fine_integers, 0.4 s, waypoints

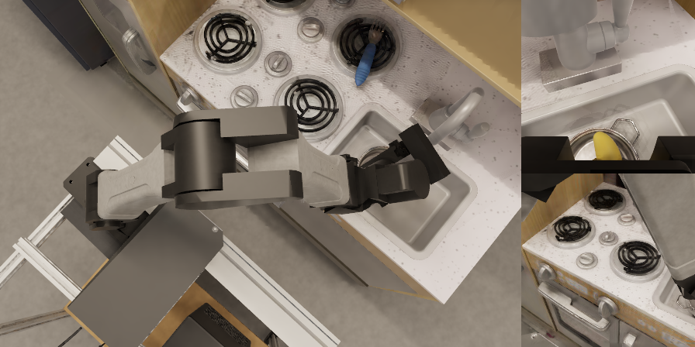R 377 -309 43, 71 -22 -67, -31 -95 -2, 23. Camera 96 -237 884, 14 13 -98, 67 -74 0
37697,-30884,4286,27336,-4497,12248,2343

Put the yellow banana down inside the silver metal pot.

37634,-30398,3074,27583,-4608,11978,0
